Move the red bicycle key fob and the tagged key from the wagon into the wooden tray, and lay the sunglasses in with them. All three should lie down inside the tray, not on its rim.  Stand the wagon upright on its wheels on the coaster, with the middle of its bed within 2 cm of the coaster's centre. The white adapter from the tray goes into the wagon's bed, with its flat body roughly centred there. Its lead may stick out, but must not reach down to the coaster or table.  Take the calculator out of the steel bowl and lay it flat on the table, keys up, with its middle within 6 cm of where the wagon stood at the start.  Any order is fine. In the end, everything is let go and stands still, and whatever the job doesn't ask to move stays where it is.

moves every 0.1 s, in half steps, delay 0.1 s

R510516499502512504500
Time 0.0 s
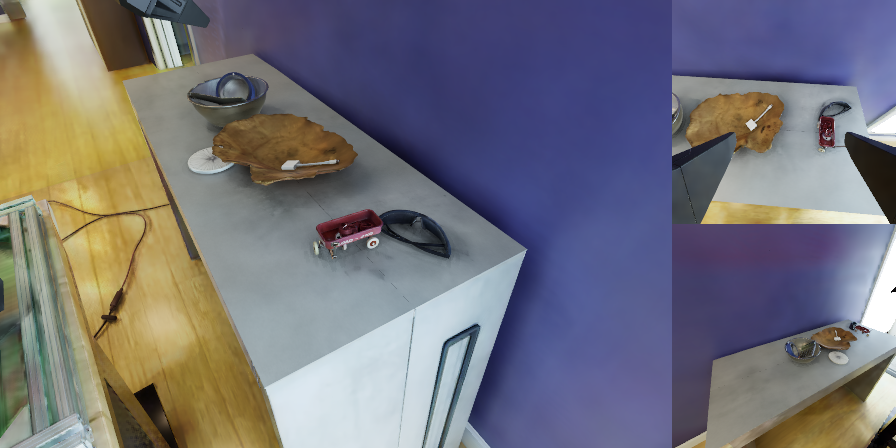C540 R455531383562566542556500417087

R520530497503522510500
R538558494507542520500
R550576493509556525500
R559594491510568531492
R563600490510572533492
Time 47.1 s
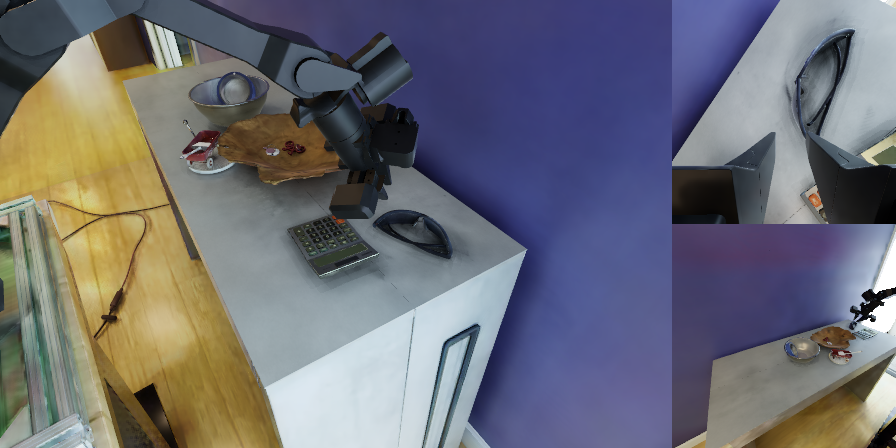C540 R515596384542587524474537411026

hold
hold
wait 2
R510514499498502502500
R522526497494506502500
R534540496492508502500
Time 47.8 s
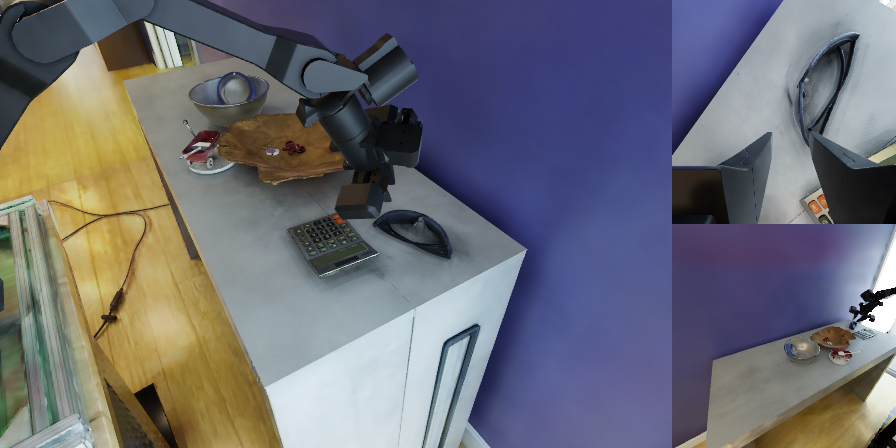C540 R516598385542588523474536410029

R540548496492508504500
R534544502496504502500
R524540503
R516532505
R514526507
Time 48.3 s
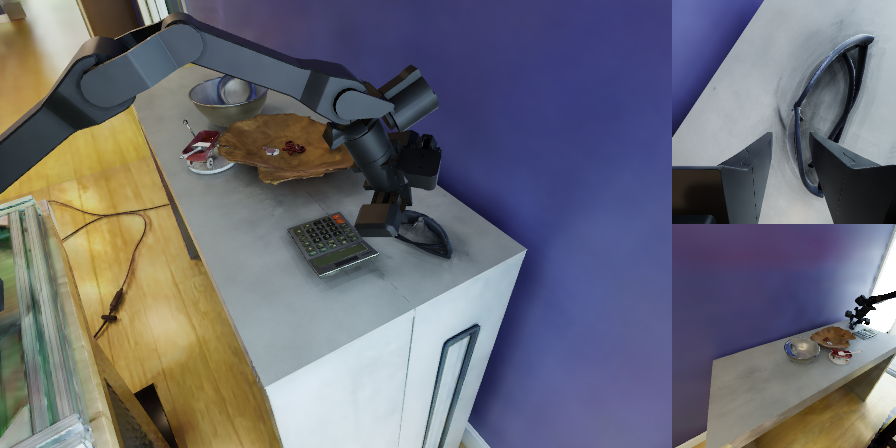C540 R524609385541589517470531410029

R508516504500500500471
R504508500500500500471
R500502500500500500486
R500502500500500500493
R500500500500500500493
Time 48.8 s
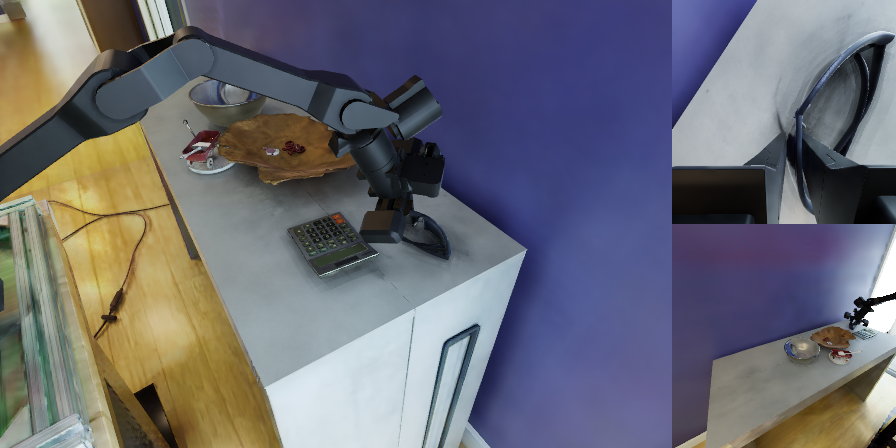C540 R525612385542589517470531410008

R500500500500500502493
R498478498
R496456498
R477434517500494498493
R458424536500490498493
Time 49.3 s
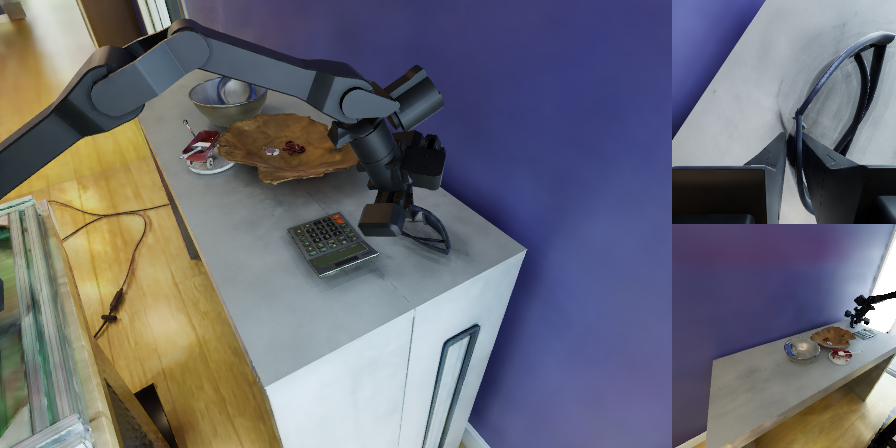C540 R524606385541590517470531410008

R428440570502482500493
R409458591502476500493
R398476600502470500493
R396482604504468500493
R398490604504466500493
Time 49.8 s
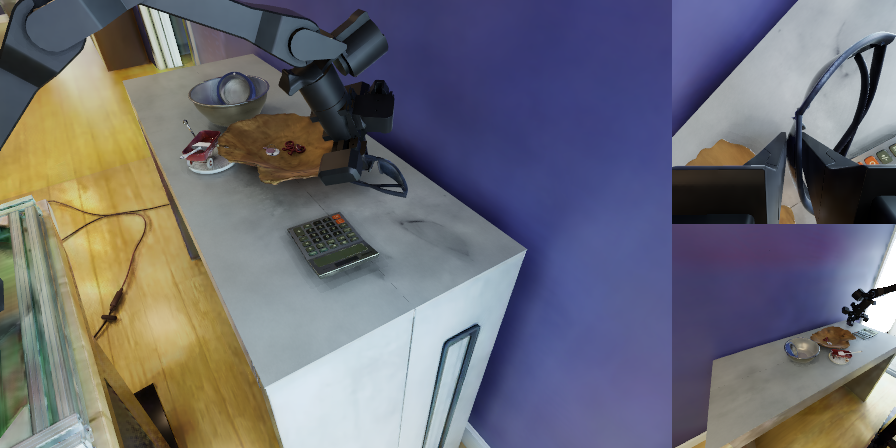C540 R504594404537589526487532406008

R398498602504468500493
R396506602502468498493
R396514602502470498493
R411522591502474500493
R423526578502478500493
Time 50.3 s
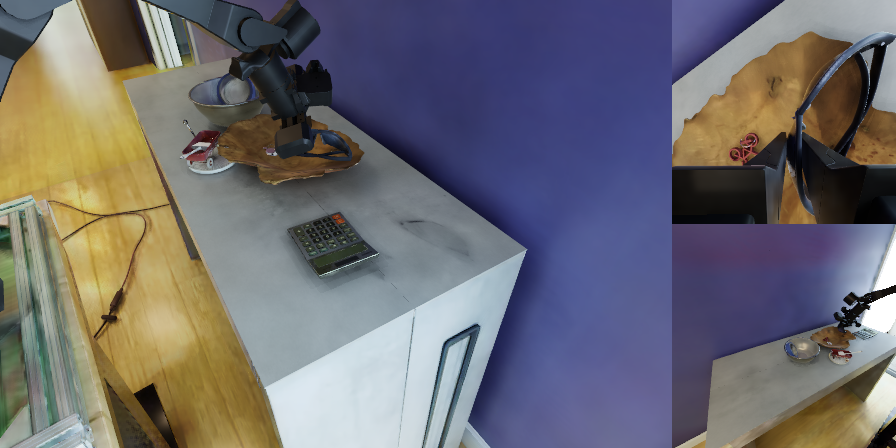C540 R478595430529588537513535407008

R449536549502486500493
R468540530502492500493
R489540511
R498538504
R500524502500500500517
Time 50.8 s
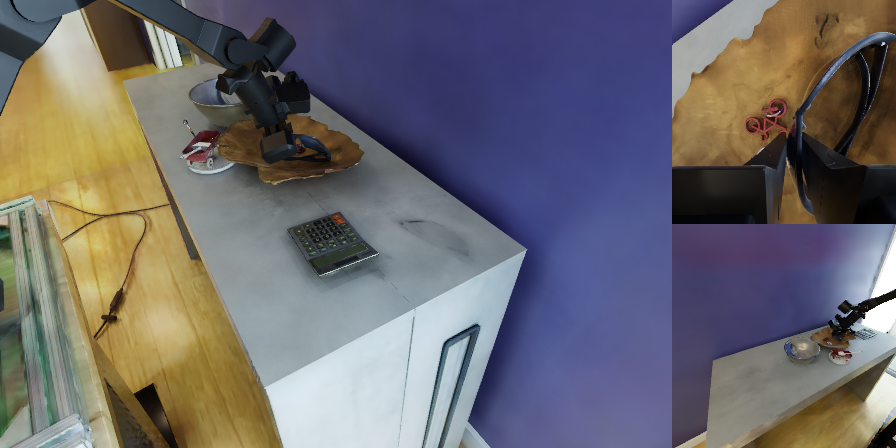C540 R469604439525588541522536409008

R498508502500500500517
R500502500500500500515
hold
hold
hold
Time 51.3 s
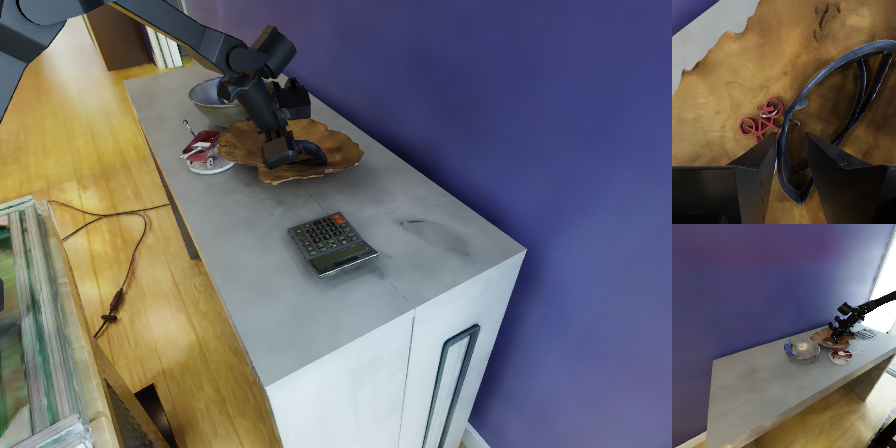C540 R469606439526587541522536409022

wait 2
R493474488
R485448475
R485438477500500500514
R491440485500500500514
R491436487500500502522
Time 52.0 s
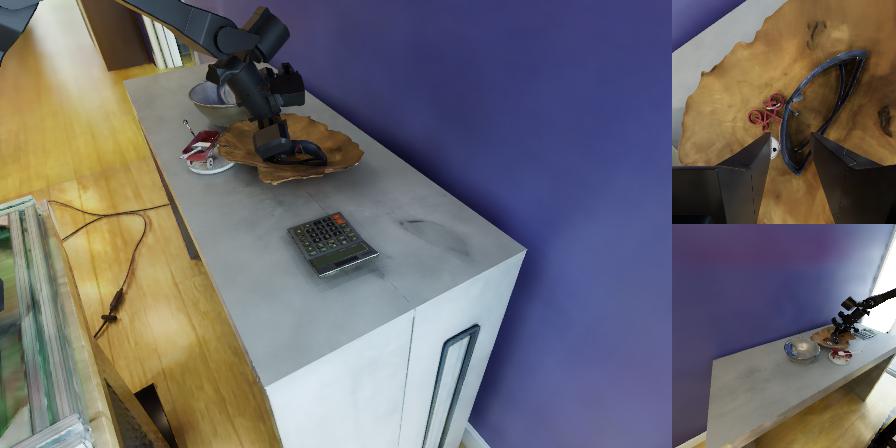C540 R467596435525588541521536409039

R491426487500500500514
R491424485500500500525
R493424486500500500514
R493432488500500500526
R493440490500500498514
